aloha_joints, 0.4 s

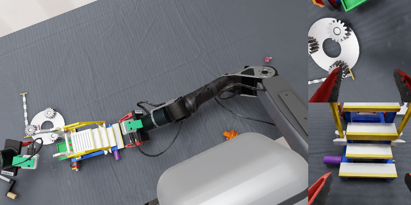R joints 7 161 -67 -52 -39 20, 343 120 79, 14 81 -57, 99 -16 1, 87. L joints -28 110 -82 0 66 98, 425 454 107, 11 -19 -98, -80 56 -20, 59. Camera 217 68 923, 21 -10 -97, -44 -90 0
[-0.484, 1.923, -1.435, 0.002, 1.146, 1.708, 0.65, 0.126, 2.807, -1.175, -0.911, -0.684, 0.355, 0.97]

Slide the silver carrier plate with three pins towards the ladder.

[-0.515, 2.013, -1.582, -0.036, 1.231, 1.792, 0.66, 0.109, 2.859, -1.241, -0.946, -0.657, 0.383, 0.99]
